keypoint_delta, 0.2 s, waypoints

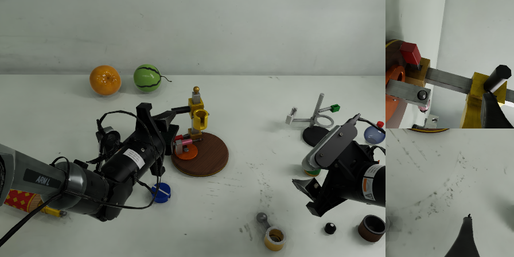R 214 447 375, -35 65 68, 71 -29 64, 53. L -40 418 478, 42 13 90, -13 -97 20, 25. Camera 527, 1 67 74, 100 -1 0

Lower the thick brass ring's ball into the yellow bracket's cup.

R510509475477494482480504496 L500500500501504499500496501
